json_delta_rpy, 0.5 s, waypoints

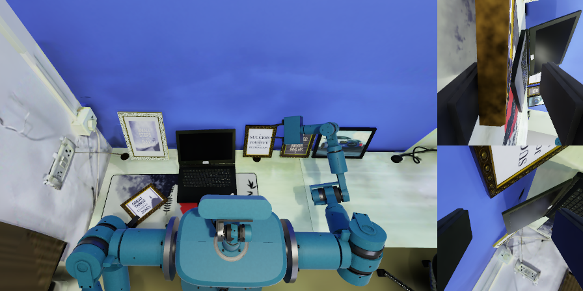R 631 -256 290, 32 76 -57, -86 -2 -51, 57. L 202 463 64, 84 -49 -25, 21 -13 97, 39. Camera -108 33 1328, 53 1 -85, 2 -100 1

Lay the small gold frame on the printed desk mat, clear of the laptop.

{"right": {"position": {"x": 0.0, "y": 0.3, "z": 0.1}}, "left": {"rotation": {"roll": -0.1, "pitch": 0.0, "yaw": 0.0}, "grip": 1.00}}
